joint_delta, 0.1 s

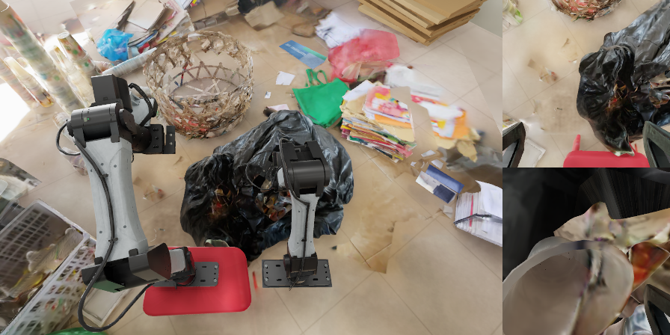R joints 5 123 42 25 5 33, 399 -149 158, 57 -3 -82, -41 -87 -26, 98. L joints 13 78 101 -85 5 11, 275 219 559, 48 2 -88, 2 -100 -1, 98. Camera -110 -32 1089, 51 0 -86, -1 -100 0

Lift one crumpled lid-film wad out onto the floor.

R499521521506492486500
